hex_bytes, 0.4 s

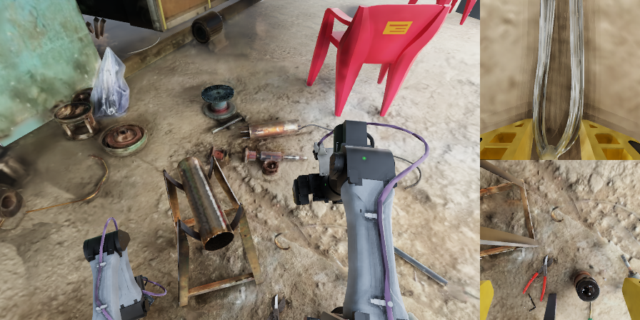R 187 510 381, -3 89 45, 100 0 5, 93. L -438 1108 296, -42 87 26, 54 1 84, 31. Camera 1124, -2 71 70, 100 3 0

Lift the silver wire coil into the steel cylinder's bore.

8008008008008008000009AC8214A17B57EA8ABFFF
